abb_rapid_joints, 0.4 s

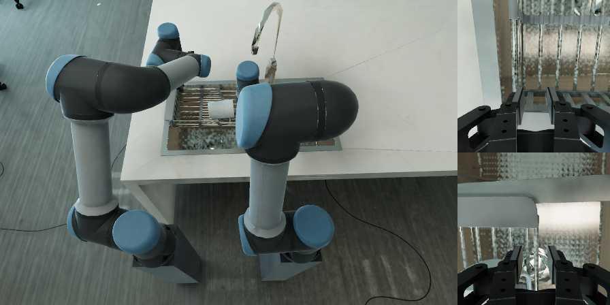R joints -177 -72 120 -145 -91 96, 514 -89 44, 12 -1 -99, -99 4 -12, 26. L joints -196 -54 87 -123 -90 74, 689 192 44, 0 0 -100, -100 0 0, 24. Camera -192 -20 989, 49 0 -87, -3 -100 -2
T_ROB_R: MoveAbsJ [-176.6,-72.0,120.0,-144.7,-90.8,95.7], vmax, fine, tool0;
T_ROB_R: g_MoveTo 26.2;
T_ROB_L: MoveAbsJ [-196.2,-53.8,87.2,-123.5,-89.9,73.7], vmax, fine, tool0;
T_ROB_L: g_MoveTo 24.3;

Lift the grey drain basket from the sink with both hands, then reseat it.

T_ROB_R: MoveAbsJ [-176.5,-69.2,120.7,-148.3,-90.8,95.8], vmax, fine, tool0;
T_ROB_L: MoveAbsJ [-196.1,-53.6,87.6,-124.0,-89.9,73.8], vmax, fine, tool0;
T_ROB_L: g_MoveTo 24.4;
